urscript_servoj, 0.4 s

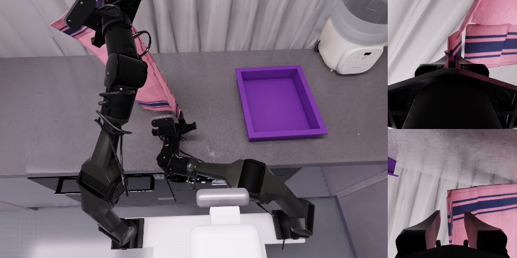R joints 69 130 -101 -81 68 95, 380 98 106, 96 -10 -27, 3 97 -25, 38. L joints -32 102 -139 60 55 -79, 434 209 528, 97 23 8, -13 77 -62, 10. Camera -86 43 817, 50 -1 -87, -5 -100 -2
servoj([1.1993, 2.2693, -1.7600, -1.4206, 1.1860, 1.6638]) # right
rq_move(143) # right
servoj([-0.5563, 1.7884, -2.4287, 1.0440, 0.9568, -1.3710]) # left
rq_move(225) # left

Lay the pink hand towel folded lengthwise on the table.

servoj([1.1920, 2.2605, -1.7759, -1.4218, 1.1901, 1.6589]) # right
rq_move(255) # right
rq_move(255) # left
